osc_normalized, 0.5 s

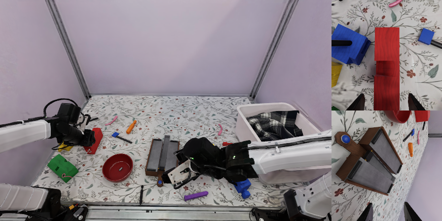R 166 -32 132, 58 51 -64, 47 42 77, 43. L 287 382 78, 47 -1 -88, -2 -100 0, 58. Camera -172 9 649, 77 2 -64, 2 -100 -1

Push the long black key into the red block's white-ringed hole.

[0.000, 0.000, 0.000, 0.000, 0.000, 0.000, 0.09, 0.001, 0.000, -0.005, 0.005, -0.009, 0.001, -0.22]
